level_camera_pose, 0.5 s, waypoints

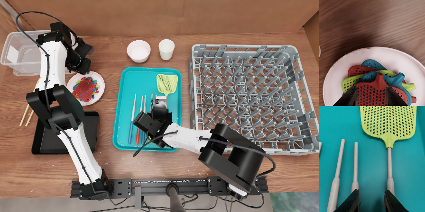R 2 755 251, 6 67 74, 100 -7 -2, 23. L -347 705 424, -1 99 15, 94 6 -33, 30. Camera 793, 0 94 33, 100 1 0
R500689313506567574600493498023 L413676356499599515594506467030

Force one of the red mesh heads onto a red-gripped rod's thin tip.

R497687313503568573600498498024 L413676356499599516594506467030
